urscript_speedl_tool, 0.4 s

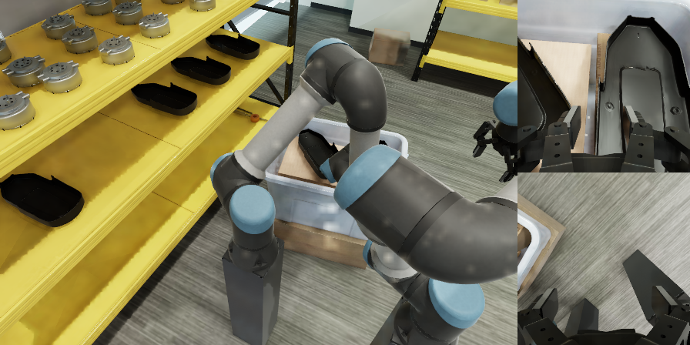R 581 649 631, -1 100 0, 32 0 -95, 85. L 406 1007 1033, 24 76 60, 95 -7 -29, 38. Camera 952, 0 73 69, 100 0 0

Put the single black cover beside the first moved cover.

speedl(in_tool([0.000, 0.000, 0.000, 0.00, 0.00, 0.00]), a=5) # right
rq_move(0) # right
speedl(in_tool([-0.024, -0.002, 0.050, -0.01, 0.00, 0.00]), a=5) # left
rq_move(140) # left
